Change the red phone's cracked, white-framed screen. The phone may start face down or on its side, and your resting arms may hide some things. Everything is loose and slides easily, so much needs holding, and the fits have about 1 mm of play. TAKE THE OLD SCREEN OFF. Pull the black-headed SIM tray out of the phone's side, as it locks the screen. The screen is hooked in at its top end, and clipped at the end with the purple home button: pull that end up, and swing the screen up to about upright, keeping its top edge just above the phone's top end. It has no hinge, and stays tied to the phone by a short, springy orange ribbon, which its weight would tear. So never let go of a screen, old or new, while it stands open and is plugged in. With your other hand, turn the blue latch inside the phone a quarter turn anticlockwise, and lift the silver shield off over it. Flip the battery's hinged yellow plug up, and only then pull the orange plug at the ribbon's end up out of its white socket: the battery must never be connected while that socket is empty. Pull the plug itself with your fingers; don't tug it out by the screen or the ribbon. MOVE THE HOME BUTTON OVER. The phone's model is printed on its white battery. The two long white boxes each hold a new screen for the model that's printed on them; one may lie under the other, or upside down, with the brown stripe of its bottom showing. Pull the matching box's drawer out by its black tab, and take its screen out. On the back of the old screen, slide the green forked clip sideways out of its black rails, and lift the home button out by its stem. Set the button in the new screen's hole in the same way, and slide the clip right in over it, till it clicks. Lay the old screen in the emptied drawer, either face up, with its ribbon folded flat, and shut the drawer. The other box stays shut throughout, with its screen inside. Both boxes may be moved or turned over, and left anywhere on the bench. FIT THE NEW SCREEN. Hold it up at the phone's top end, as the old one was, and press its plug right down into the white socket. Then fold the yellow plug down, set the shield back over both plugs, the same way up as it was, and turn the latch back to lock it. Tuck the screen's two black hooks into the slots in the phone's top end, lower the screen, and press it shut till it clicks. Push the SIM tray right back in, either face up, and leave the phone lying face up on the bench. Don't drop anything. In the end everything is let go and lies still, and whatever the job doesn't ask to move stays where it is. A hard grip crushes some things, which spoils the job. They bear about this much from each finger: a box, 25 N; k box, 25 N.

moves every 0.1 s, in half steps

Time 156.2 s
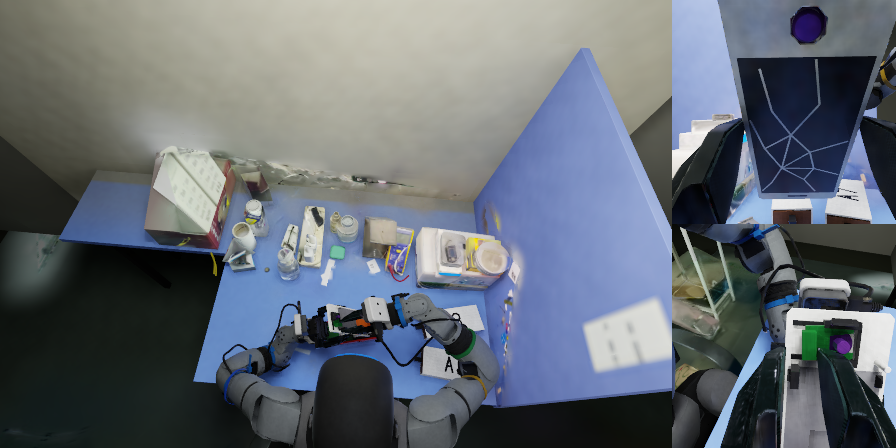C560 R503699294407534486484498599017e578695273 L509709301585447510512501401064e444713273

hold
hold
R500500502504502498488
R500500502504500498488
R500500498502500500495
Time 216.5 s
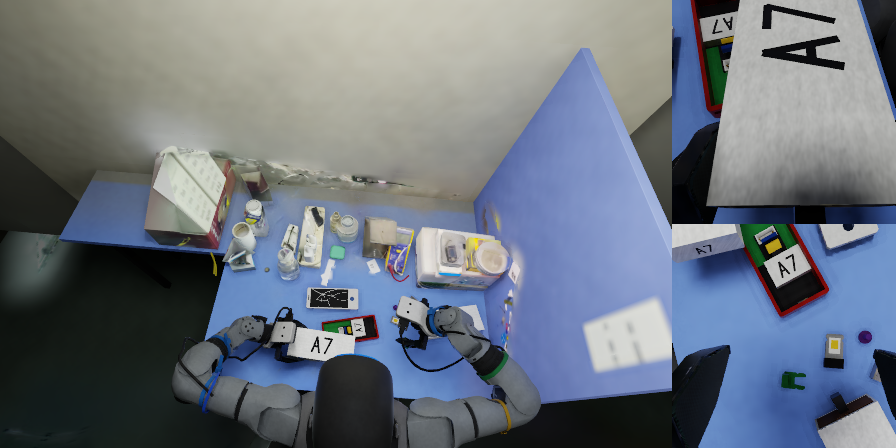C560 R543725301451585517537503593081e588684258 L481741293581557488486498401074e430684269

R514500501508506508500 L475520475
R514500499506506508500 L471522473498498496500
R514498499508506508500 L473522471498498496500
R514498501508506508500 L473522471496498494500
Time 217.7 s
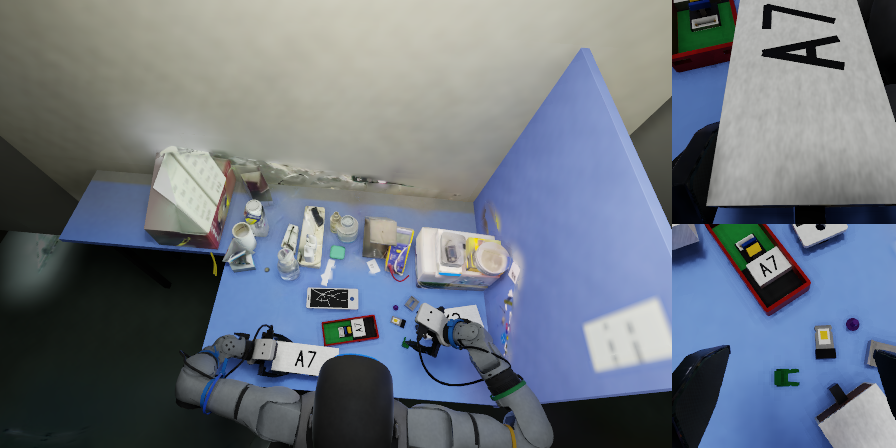C560 R550727301442575531548501588081e589684245 L471750286585552490488502401074e430691267

R512500499506504506500 L483518479494498498500
R512500499506504504500 L483516479494498498500
R510502500504504504500 L483516481494498500500
R510502500 L483516479494496500500
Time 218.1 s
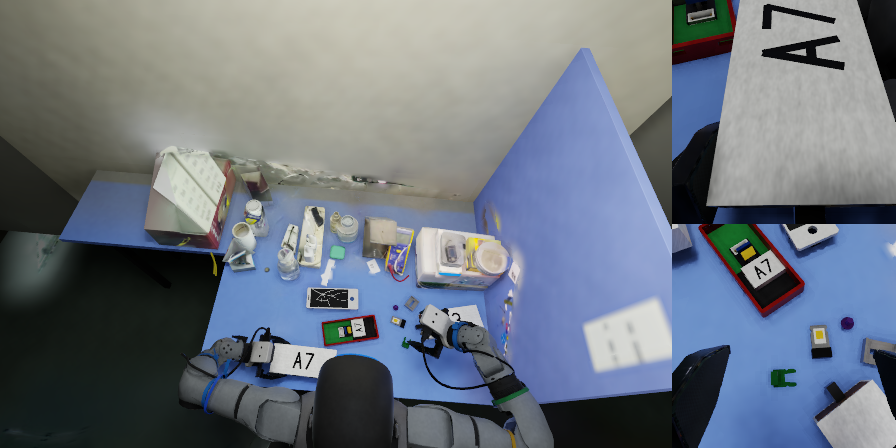C560 R552727301440573534550501587081e589685242 L470752285586550491488503401074e431694267

R510502500504502502500 L485514479494496500500
R510504498 L485512479494498500500
R508502498502502502500 L487512481494498500500
R504502498 L489512482492498500500
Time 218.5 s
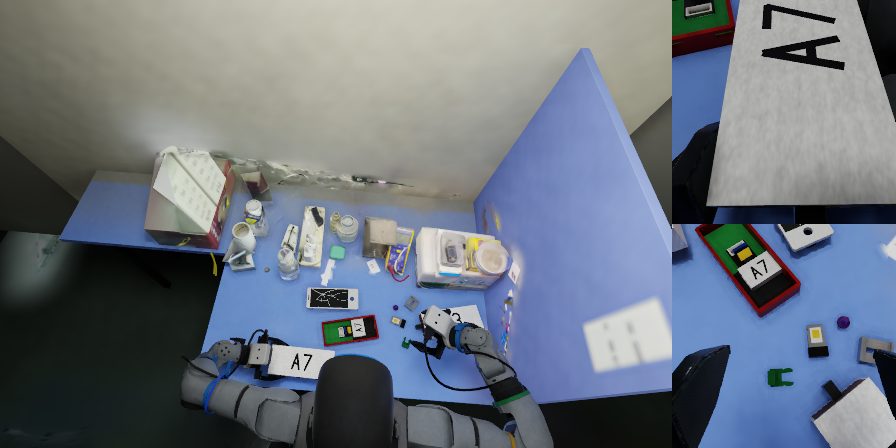C560 R553727301440571536551500586081e589686241 L468753284587549492489504401074e431696267

R504502498 L491514482492498500500
R502502496 L493514482492498502500
R502502496 L493516482492498502500
L491516482492500502500
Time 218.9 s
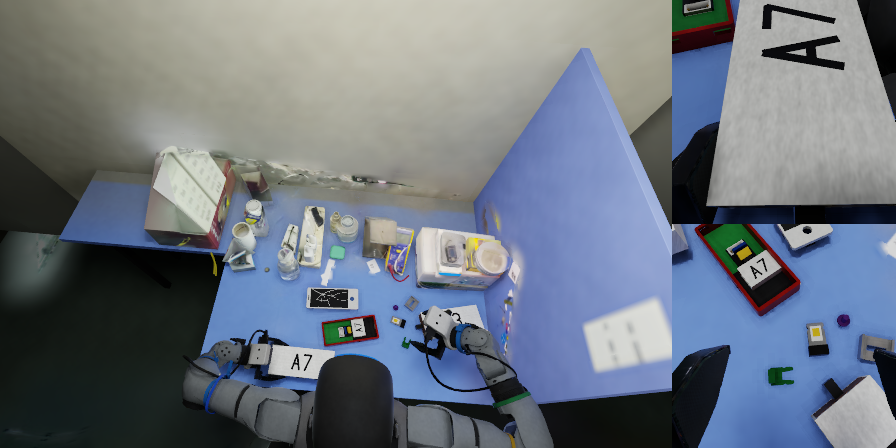C560 R553728301440571536552500586081e589686240 L468754284587549492489503401074e432697267

L491518480492500502500
L491514482494498502500
L491514482494498502500
L493514482492498502500
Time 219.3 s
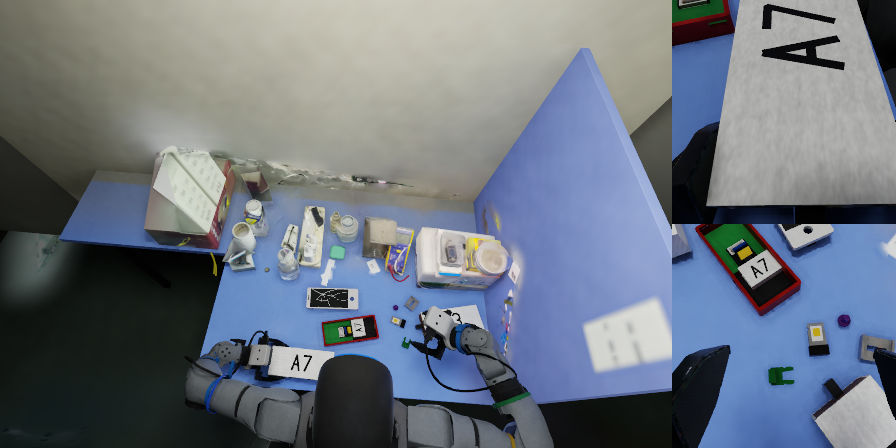C560 R553728300440571536551500586081e589686240 L468755284587549492489503401074e432699267

L493516482492500502500
L491514484492498502500
L491512482494498502500
L491508484494498502500
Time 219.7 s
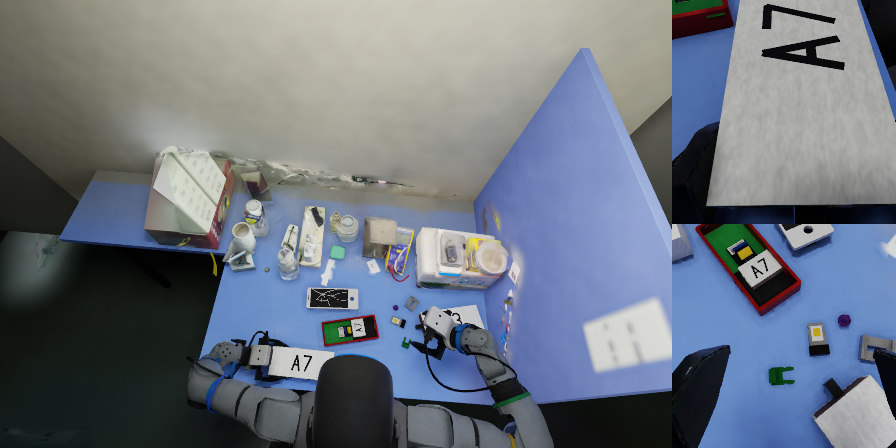C560 R553728300440571536551500586081e589686240 L468757284587549492489503401074e433700267

L493506482494500502500
L493506482492500502500
L493506482494500502500
L493506484494500502500
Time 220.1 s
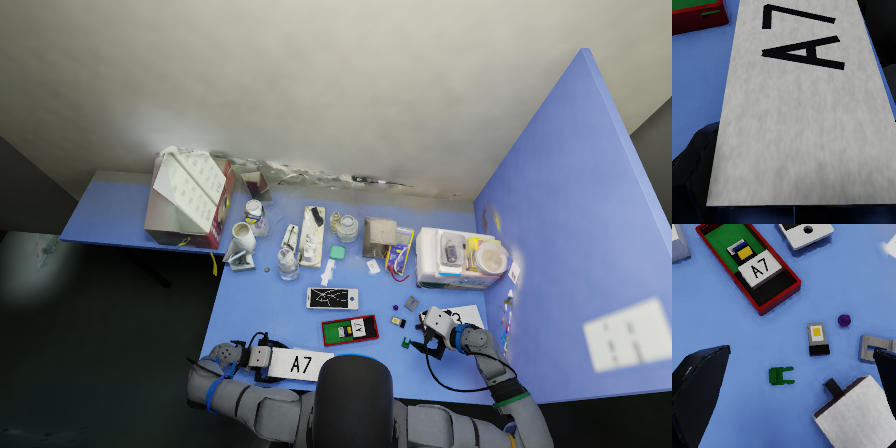C560 R553728300440571536551500586081e589686240 L468757283587549491489502401074e433700267

L496504490
L498502496
hold
hold
hold
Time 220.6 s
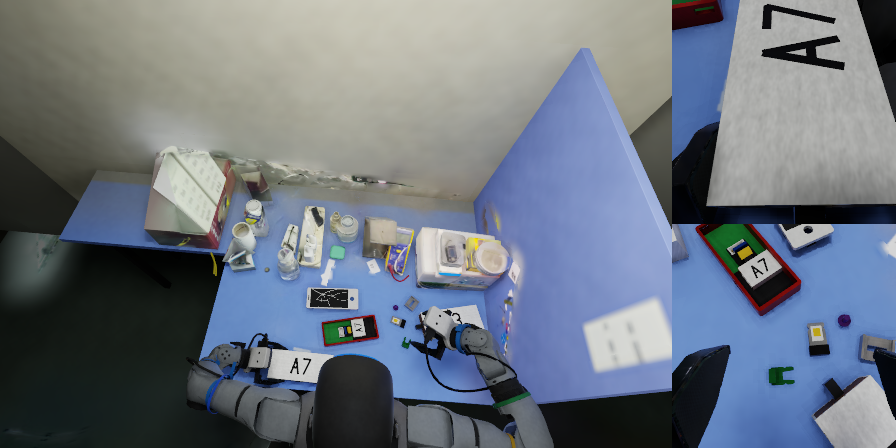C560 R553728300440571536551500586081e589686240 L468757282587549491489501401074e433700266

R490506496500498500500 L500500500500498500514
R480510491500496500500
R471514487500494500500 L500500500500500500496
R469514485500492500500 L498500500500500502493
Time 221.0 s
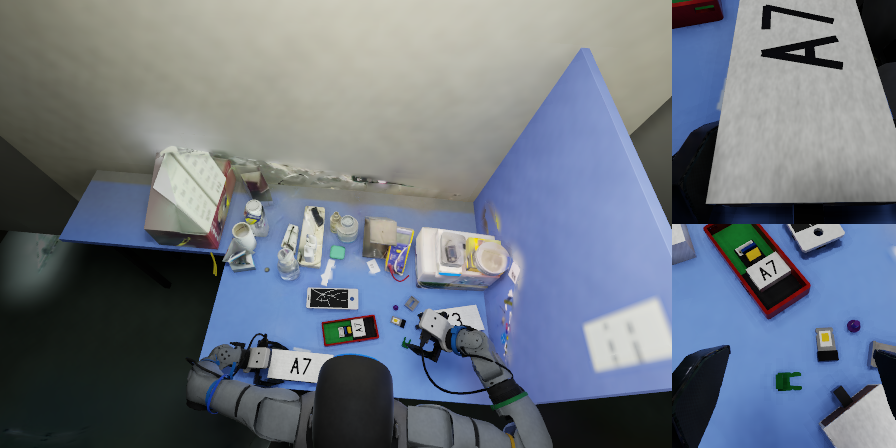C560 R550729299439571534549500587081e589686240 L467757282587549491490500401076e433700266

R469514485498492500500
R467514486498492500500
R467516486498494500500
R467518484498494502500
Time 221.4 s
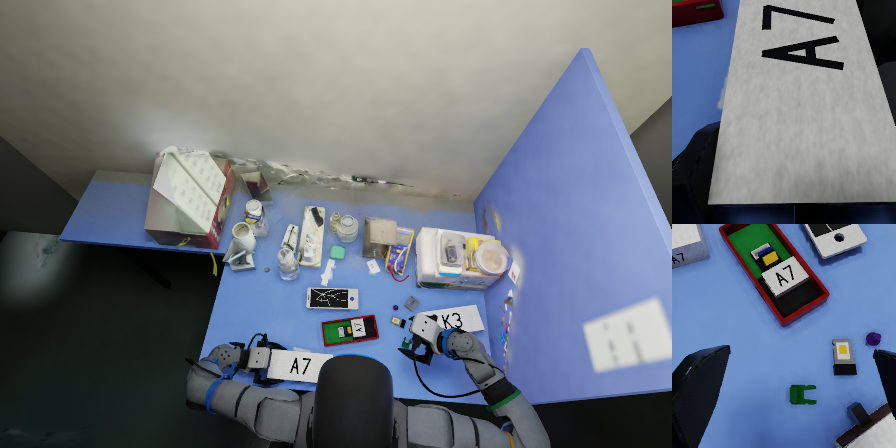C560 R545731297437571532545500589081e589688241 L467757282586550491490500401074e432700266

R469516483498494502500 L500500500500500500508
R467516486498492500500 L500500500500500500508
R467516486500492500500 L500500500500500500505
R467516484498492500500
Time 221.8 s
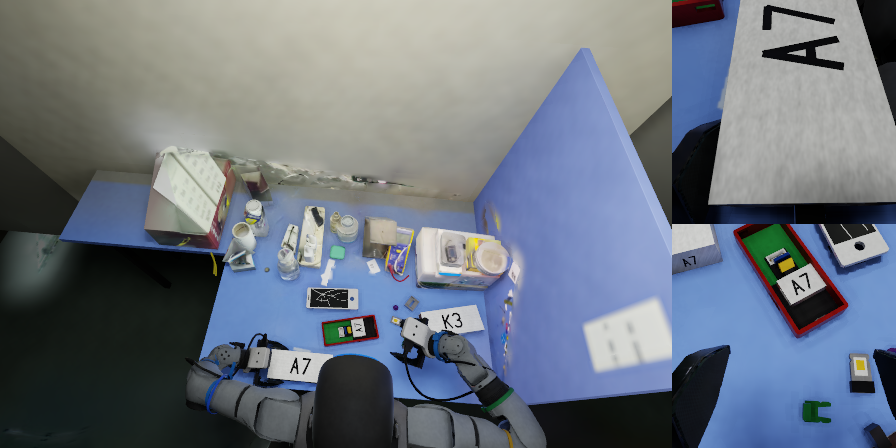C560 R540733295436571529541499591081e588690242 L467757282586550491490500401081e432700266

R469518481498492500500
R467516482498492500500
R467516482498492500500
R467516482498492502500
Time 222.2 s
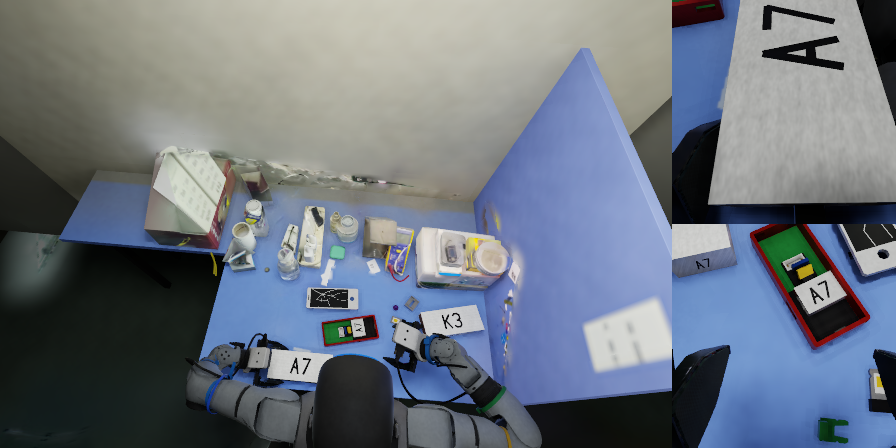C560 R535735293435571526537499593081e588692243 L467757282586550491490500401081e432700266

R467516482498492500500
R465516482498492500500
R465516482498492500500
R465518480496492500500
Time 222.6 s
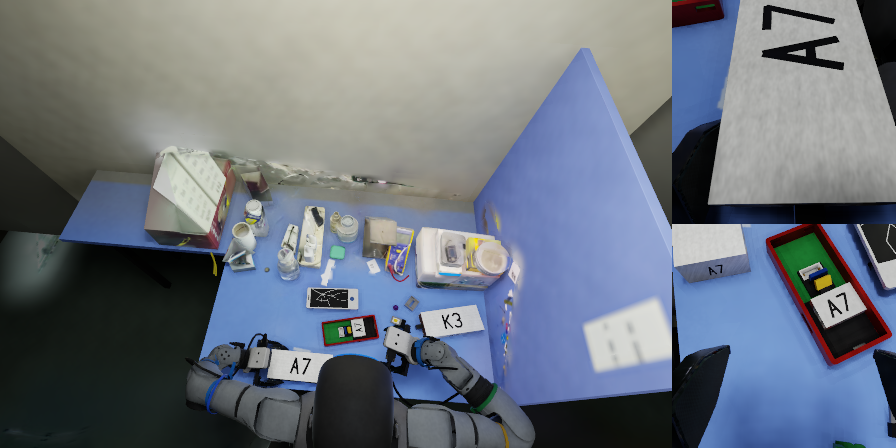C560 R530737290434571524533499594081e587696245 L467757282586550491490500401081e432700266

R467518480496492500500
R467516480498492500500
R467516480498492500500
R465516480498490500500
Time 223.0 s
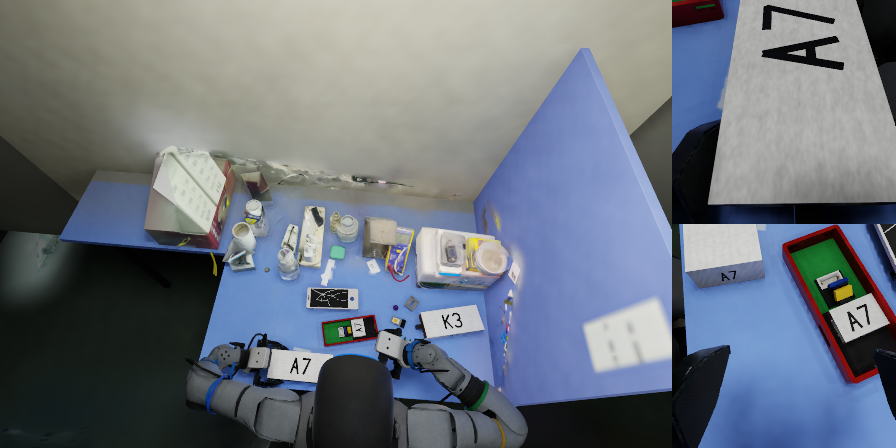C560 R525739288433571521530499596081e586699247 L467757282586550491490500401081e432700266

R465516480498490500500 L492496500
R465516478496490500500 L484492503
R465516478498490500500 L480486503
R465516478498490500500 L476486505
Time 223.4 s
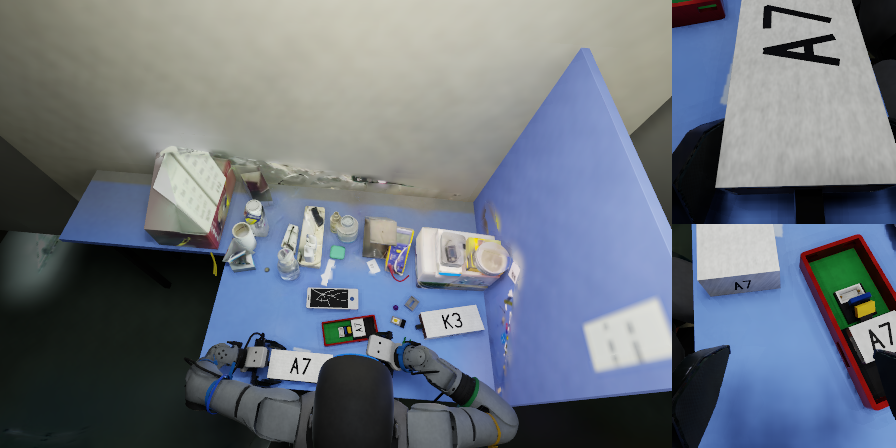C560 R520742286432571518525499597081e584703250 L465756282586550491489500401081e432700266

R465516478498490500500 L476486501
R465514478498490502500 L476486503500498502500
R465514478498490500500 L476484505
R465514476498490500500 L474484505
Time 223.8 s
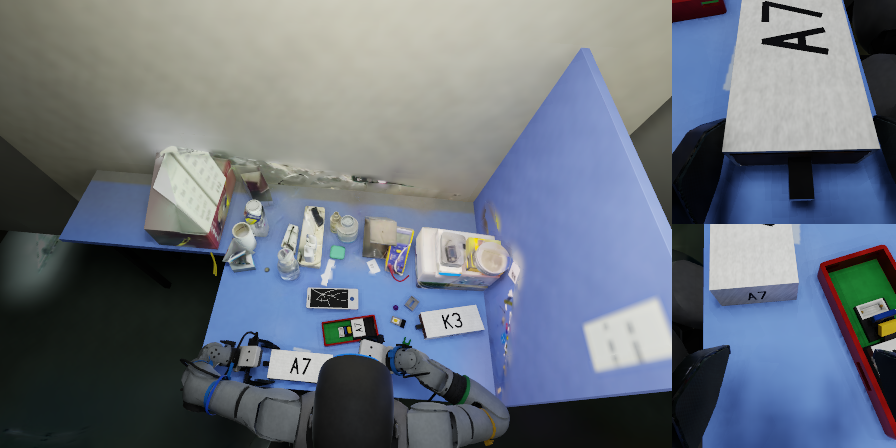C560 R514744284431571515521499598081e581706252 L461754282586550490489499401081e432698266

R465514476498490500500 L482488507504498504500
R465514476498490500500 L486490505504498508500
R465512478498490500500e485512523 L490492500502500510500
R469514479498490500500e487510521 L494496496498502508500
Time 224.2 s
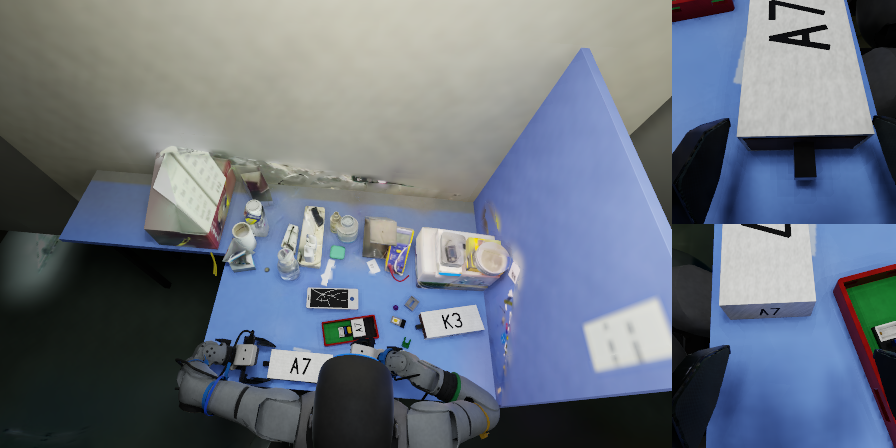C560 R510746283431571514517498598081e578709255 L459752283584554491489501401081e431695265

R473514475496490500500 L494498496498500508500
R471512473494490502500 L496496498500500508500
R473508479496492502500 L496496498500500508500
R475508481498492500500 L496498498500500506500
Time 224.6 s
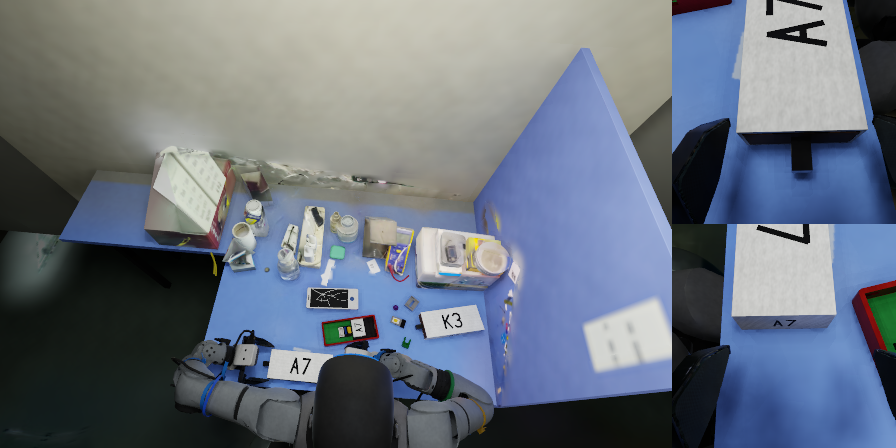C560 R506747280430571510514500599081e576711257 L458751283581558491489500401081e430692265

R479508483498492500500 L496498498500500506500
R479506483500492500500 L496498500
R481506485500494500500 L496498500500500506500
R481504485500494502500
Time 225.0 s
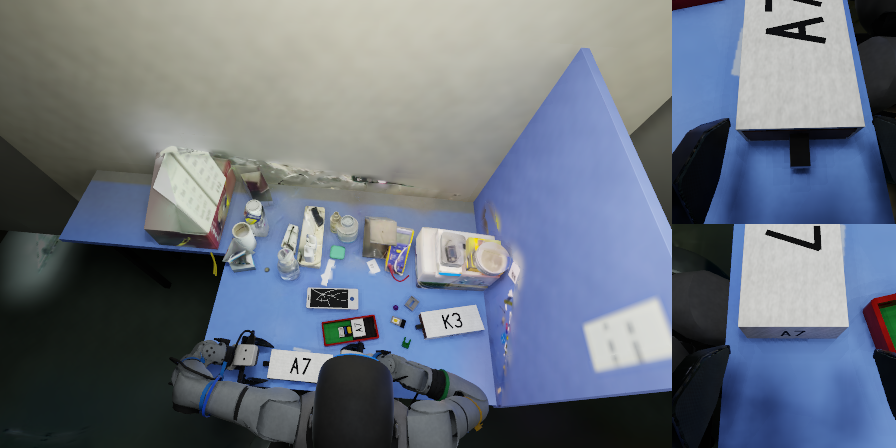C560 R503749279431571509512500599081e575712259 L457751283579560492489500401081e430690265

R485504487498494500500 L496498500
R489502488 L496496500501500512460
R489498488 L494494502503500522460
R493500488 L496494500501500528466
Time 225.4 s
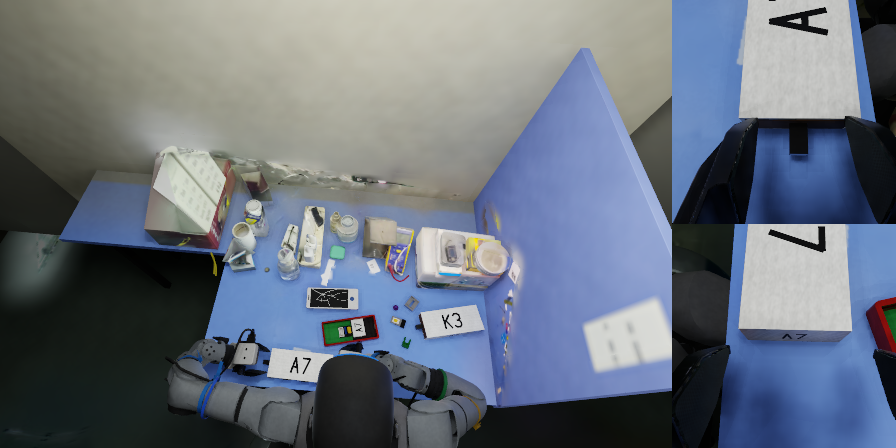C560 R503749279431572508512500599081e574713259 L456750283573568493490500400044e429685264

R491498488 L504500496501502518486
R491498488 L502498498501500520495
R494498490 L500498502503500524500
R496498492 L496494504503500528500
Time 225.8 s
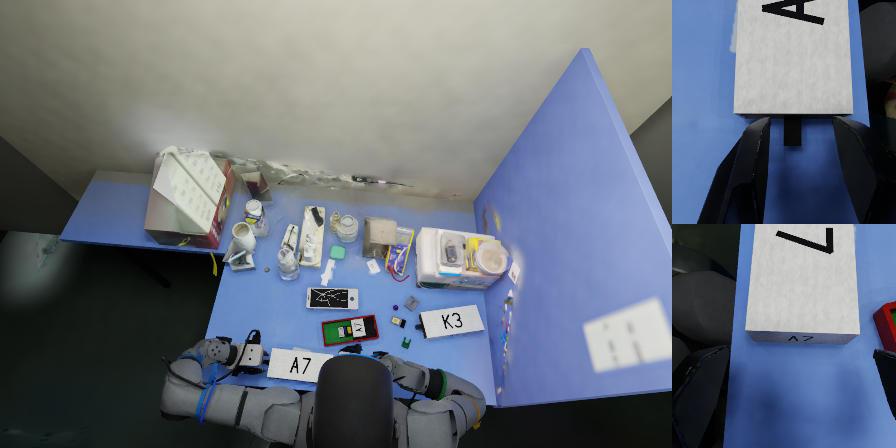C560 R502749278431572507510501599081e574713259 L455749283563577493490500400035e429678262

R498498496e504492508 L500496502503502530500
Re504492508 L498496502504502536500
L500498502503502526500
L500500502503502528500
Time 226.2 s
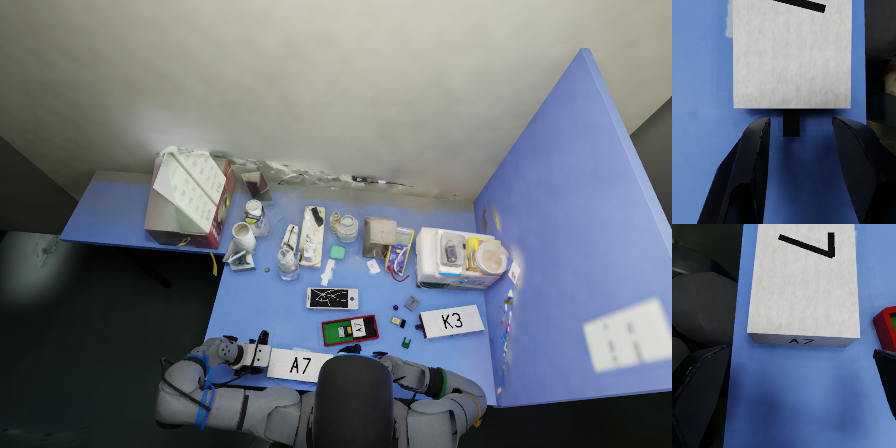C560 R502749278430571507510500600081e574712260 L454749283548587494490499401035e430672259

L496498504504500534500
L494496506506500542500
L496498506506500544500
L494500504506502544500
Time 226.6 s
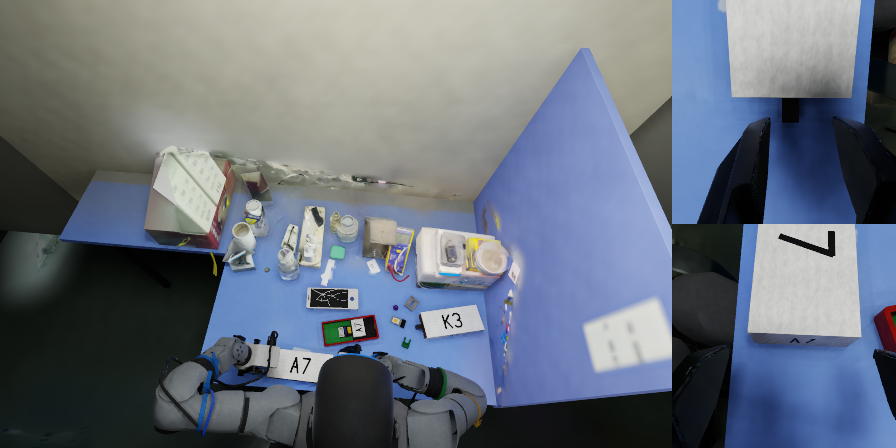C560 R502749277430571507510500600081e574712260 L453748283527596496491499400035e431669258

L492498504506502546500
L494498506503502530500
L500498506503502514500
L500498506
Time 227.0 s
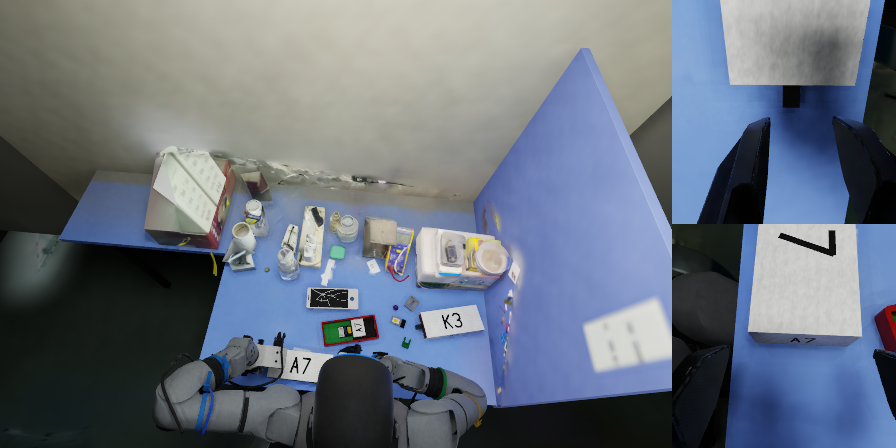C560 R502749277430571507510500600081e574712260 L452748283511599498491499400035e430670258

L504500504
L504500506
L504500504
L504500504
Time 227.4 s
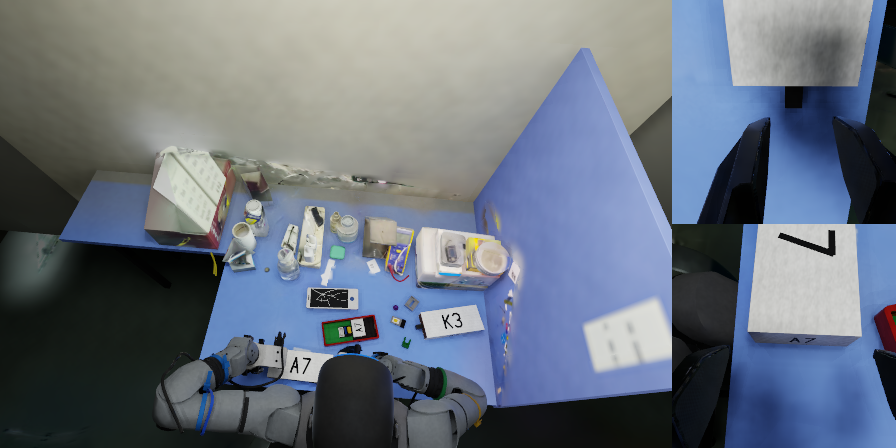C560 R502749277430571507510500600081e574712260 L452748284511599498490499400035e430670258

L504500502
hold
hold
hold
